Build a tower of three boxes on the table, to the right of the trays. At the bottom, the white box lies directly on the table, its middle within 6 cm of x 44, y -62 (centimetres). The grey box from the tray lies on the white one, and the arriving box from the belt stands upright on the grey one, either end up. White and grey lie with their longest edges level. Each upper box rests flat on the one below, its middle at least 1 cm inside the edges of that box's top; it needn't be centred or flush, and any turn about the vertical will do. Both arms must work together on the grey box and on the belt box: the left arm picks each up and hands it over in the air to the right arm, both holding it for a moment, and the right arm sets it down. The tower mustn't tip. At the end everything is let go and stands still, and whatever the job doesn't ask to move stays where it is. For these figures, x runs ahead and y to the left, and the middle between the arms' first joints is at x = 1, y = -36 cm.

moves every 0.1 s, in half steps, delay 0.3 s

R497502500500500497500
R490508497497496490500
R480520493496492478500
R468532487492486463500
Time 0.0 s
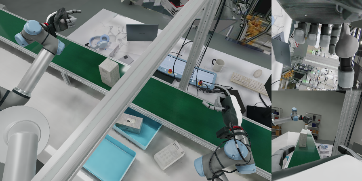C555 R595708389424483562564485575106 L402683523598478502502521598106

R457542480492482449500
R451552472492478436500
R448560464492474426500
R449566456493470418500
R453570450495466414500
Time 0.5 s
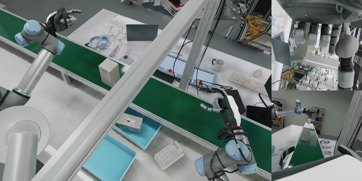C555 R592712387419496559558479579106 L402683523598478502502521598106

R459570446497464412500
R468568444499464416500
R478562447501466422500
R486552451503470430500
R492542459504474442500
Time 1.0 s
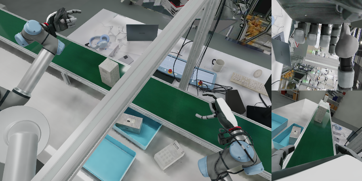C555 R584722381417533545533463587106 L402683523598478502502521598106

R496528468502480456500
R498516481501486472500
R499508488502492483500
R501502494501496492500
hold
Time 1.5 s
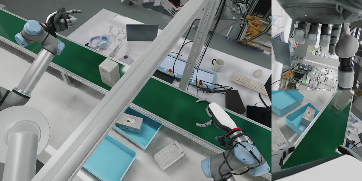C555 R582730374427560533505456590106 L402683523598478502502521598106

hold
hold
hold
R496506498500500497500
R484526492500498493500
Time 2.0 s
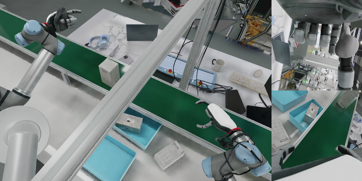C555 R581731373429563532500455590106 L402683523598478502502521598106

R467558482498496484500
R443594468497494472500
R424628452496490461500
R408654434494488449500
R398672417494484439500
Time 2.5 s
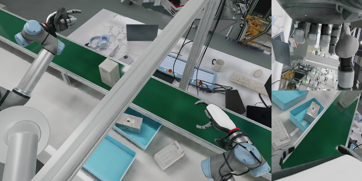C555 R580733372431566531498455589106 L402683523598478502502521598106

R393680401494480432500
R395678387494476429500
R399670379494472429500
R408656374494470429500
R419636376494470435500
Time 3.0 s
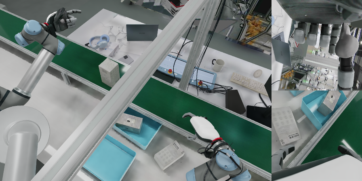C555 R567755363450582526480460590106 L402683523598478502502521598106

R432614386496472441500
R445590401496476451500
R461566424498482464500
R474542449498488477500
R486526471498492487500
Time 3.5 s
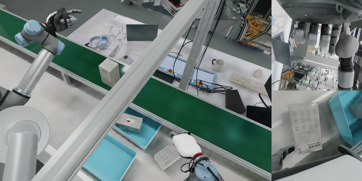C555 R553777345478596518455474586106 L402683523598478502502521598106

R491514484500496493500
R494508492
R496506495
R498504497
R498504497
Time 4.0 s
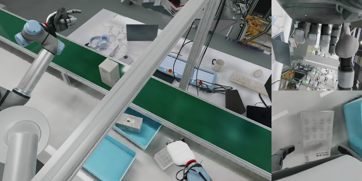C555 R550783338489598516447481582106 L402683523598478502502521598106

hold
hold
hold
hold
hold
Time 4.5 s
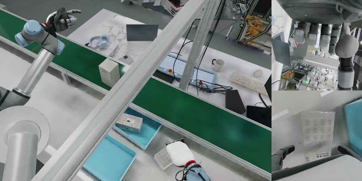C555 R549784337490598516446481582106 L402683523598478502502521598106

R500510500
R500522500
R501522502
R501528502
R501530502
R500530500
R500530500
R502528499
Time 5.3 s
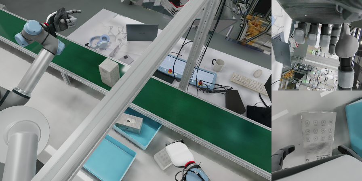C555 R549786337490598516447481582106 L402683523598478502502521598106

R502528499
R503530500
R501532502
R498526507
R493520510
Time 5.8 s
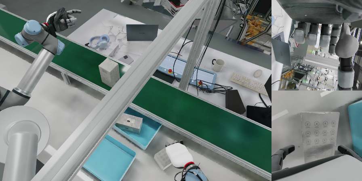C555 R549791337490598516447481582106 L402683523598478502502521598106

R491514514
R487508520
R489510516496500498500
R492514513492500496500
R496518508490500493500
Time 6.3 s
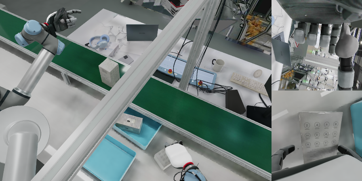C555 R549794338490598516447481582106 L402683523598478502502521598106

R499518506490500493500
R501518504490500493500
R501516504490500493500
R502516503491500494500
R502514503491500494500
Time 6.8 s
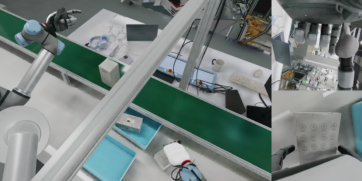C555 R547796339492599512446485583106 L402683523598478502502521598106

R502512503491500494500
R502510503494500495500
R502508503494500495500
R502508503495500496500
R502508503495500496500
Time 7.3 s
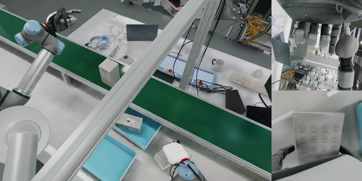C555 R547799339495600507446491584106 L402683523598478502502521598106

R501508504495500496500
R501508504495500496500
R501508504495500496500
R502508503495500496500
R502508503495500496500
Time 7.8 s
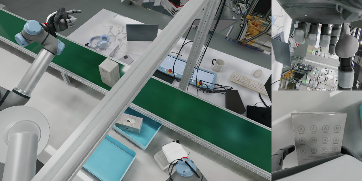C555 R547800340497600504446495584106 L402683523598478502502521598106

R502506503495500496500
R501506502494500495500
R501506502495500496500
R501504502
R502502503
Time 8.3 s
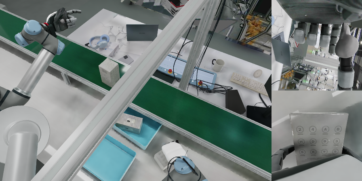C555 R547802340498600502446498584106 L402683523598478502502521598106

R502500503
R502500503
hold
hold
hold
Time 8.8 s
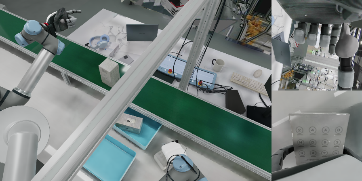C555 R547802340500600500446500584106 L402683523598478502502521598106

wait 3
R500500500500500500460
R500500500500500500460
R500500500500500500460
R500500500500500500460
R500500500500500500460
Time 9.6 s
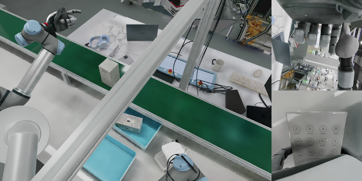C555 R548802340500600500446500584094 L402683523598478502502521598106

R500488500
R500476500
R500464500
R498454501
R498450501
R498450501
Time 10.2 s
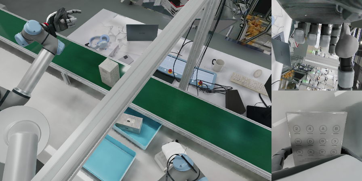C555 R548801340500600499446501584094 L402683523598478502502521598106

R498460501
R498472501
R498484501
R498490501
R497494502
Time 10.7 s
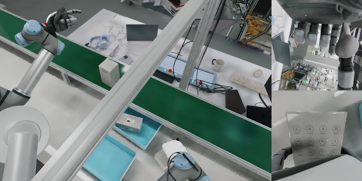C555 R548795340500600499446501584094 L402683523598478502502521598106

R498496501
hold
hold
hold
hold
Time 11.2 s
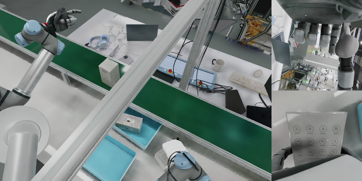C555 R548793340500600499446500584094 L402683523598478502502521598106

hold
R522506486500504500490
R574512449500512500490
R638516401500522500490
R693510357500530500490
R665506376500526500490
R669494368500526500490
R635488391500522500490
R597488419500516500490
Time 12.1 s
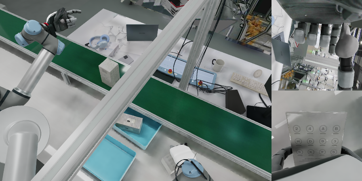C555 R561795331500600499452500588094 L402683523598478502502521598106

R563490448500510500490
R536494471
R518496484
R510498493
R505500496
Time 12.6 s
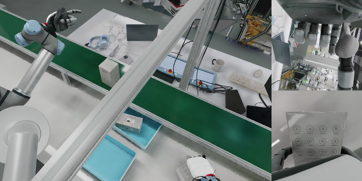C555 R579794316499600500461500592094 L402683523598478502502521598106

hold
hold
hold
hold
hold
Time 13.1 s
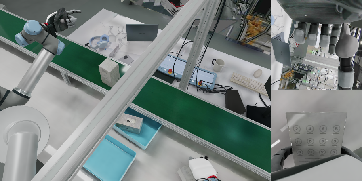C555 R581793314499600500462500592094 L402683523598478502502521598106

R498508501
R500514500
R500520500
R499524498
R499524498
R499524498
R499522498
R499520498
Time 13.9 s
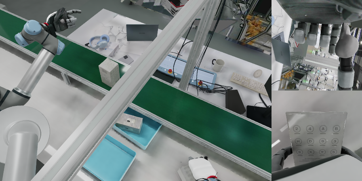C555 R581795315499600500462500592094 L402683523598478502502521598106

R499518498
R498516497
R498516497
R498514497
R500514497
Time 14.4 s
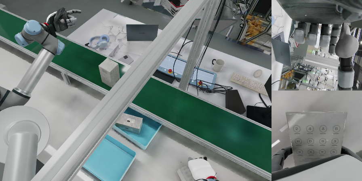C555 R581798315499600500462500592094 L402683523598478502502521598106

R500512497
R500512497
R499512498
R499512498
R499512498
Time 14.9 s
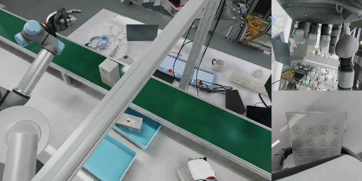C555 R581799315499600500462500592094 L402683523598478502502521598106

R499510498
R498510497
R498512497
R498512497
R499510498
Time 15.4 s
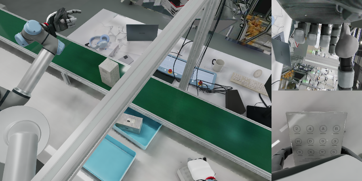C555 R581801315499600500462500592094 L402683523598478502502521598106

R500508497
R500504497
R500504497
R499502498
R499502498
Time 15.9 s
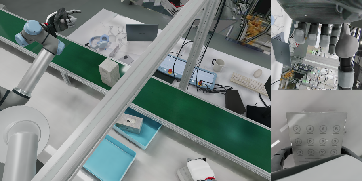C555 R581802315499600500462500592094 L402683523598478502502521598106

hold
hold
R499502498500500500518
R499500498500500500518
R500500500500500500518
R500500500500500500506
R500500500500500500505
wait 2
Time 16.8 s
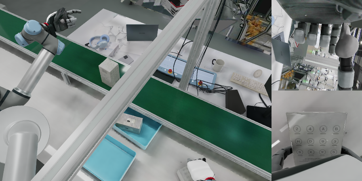C555 R581802314499600500462500592098 L402683523598478502502521598106

R500488500
R500476500
R500464500
R501458502
R501454504
R500452503
R500450503
R500452503
